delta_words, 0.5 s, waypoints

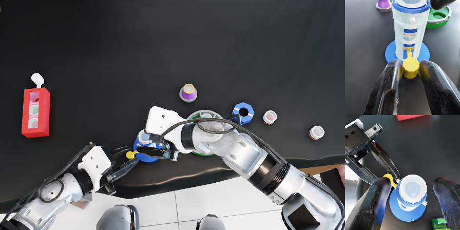R -55 620 184, -79 58 18, 23 1 97, 43. L -94 681 156, 73 42 54, 60 -1 -80, 16. Camera 723, 0 94 35, 100 0 0

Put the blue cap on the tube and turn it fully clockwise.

R right 9 up 22 tipaway 0 open 3 L down 19 tipaway 0 close 16
